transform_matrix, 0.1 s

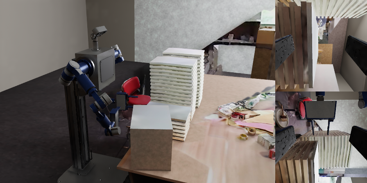R 194 -45 221, -16 99 0, 0 0 100, 86. L 237 238 213, 97 25 0, 0 0 100, 84. Camera 941 -1680 1054, -32 88 -34, 94 34 0
right matrix: -0.987 0.004 -0.163 0.194 -0.163 0.002 0.987 -0.045 0.005 1.000 -0.002 0.221; gripper: 0.086
left matrix: -0.249 0.000 0.968 0.237 0.968 -0.004 0.249 0.238 0.004 1.000 0.001 0.213; gripper: 0.084

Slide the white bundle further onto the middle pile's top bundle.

done
